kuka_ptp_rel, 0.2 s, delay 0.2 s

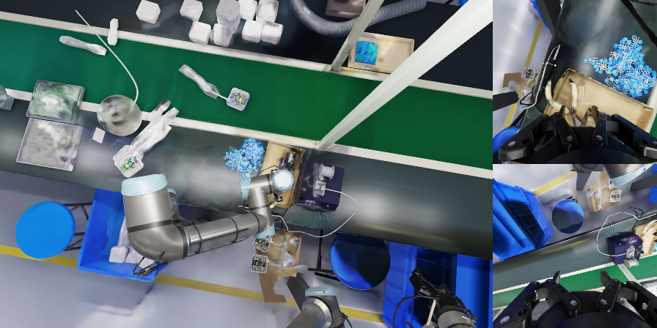R joints 45 -127 111 -95 -70 -42, 374 -442 428, 48 1 -87, -1 100 1, 88. L joints 41 -79 117 -128 -90 3, 424 105 89, 1 0 -100, 78 63 0, 62. Camera 271 163 1338, 14 9 -99, 50 -87 0

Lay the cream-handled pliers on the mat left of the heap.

L: PTP_REL {A1 0.00, A2 0.05, A3 -0.04, A4 -0.01, A5 0.00, A6 -0.02}
L: GRIP(61.7)
